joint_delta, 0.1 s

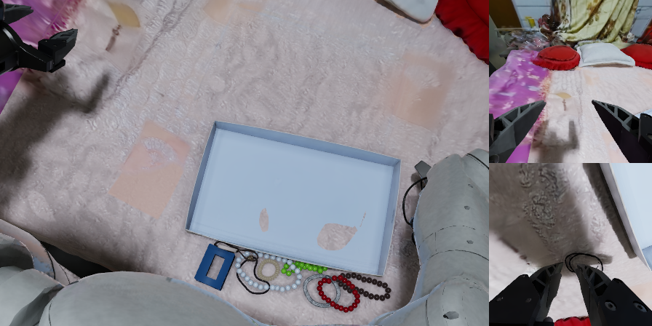R joints -65 -45 37 -46 -85 -29 19, 406 -481 27, 27 -16 -95, 51 86 0, 25. L joints 125 -80 -91 -123 -7 30 -3, 369 210 239, 82 -9 -56, -11 -99 0, 79. Camera 56 -235 942, 29 12 -95, 37 -93 0

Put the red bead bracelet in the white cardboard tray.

R419598536308571523588501
